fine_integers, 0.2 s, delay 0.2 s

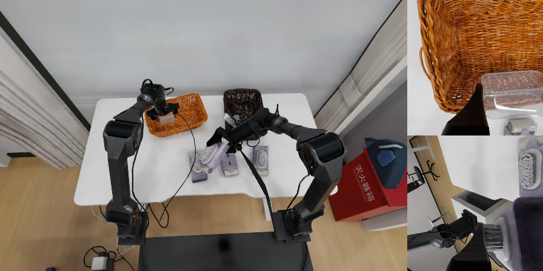R 252 -12 222, -20 77 -60, -15 -63 -76, 66. L 458 203 141, 16 -8 -98, 24 -96 12, 72. Camera -148 47 1014, 50 -2 -87, -1 -100 1
25208,-1162,22242,-22366,677,3063,6583,45808,20327,14079,30090,3808,2239,7152

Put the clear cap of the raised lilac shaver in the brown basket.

25209,-1171,22235,-22367,701,3060,2463,46965,20970,7722,30755,4515,1226,3065
